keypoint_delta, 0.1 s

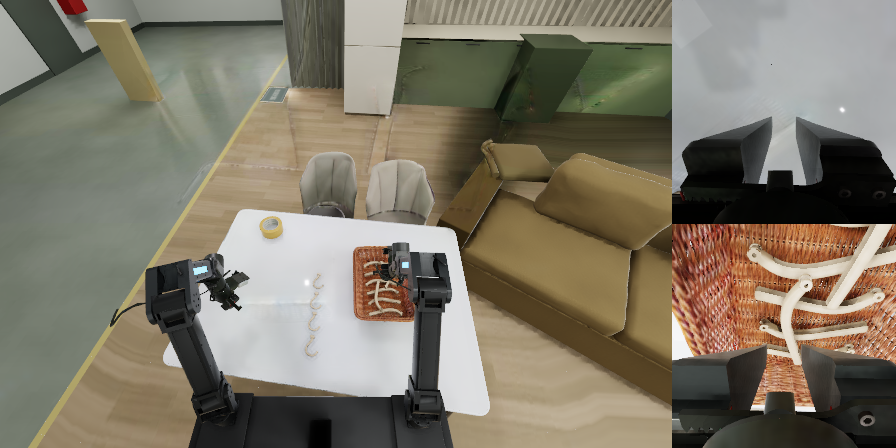R 214 967 576, -1 90 43, -100 1 -4, 29. L -407 928 425, -2 100 -1, -78 0 63, 21. Camera 1052, -1 75 66, 100 1 0

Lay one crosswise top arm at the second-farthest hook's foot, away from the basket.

R501510506494501495503501495 L494501503497501501504500495
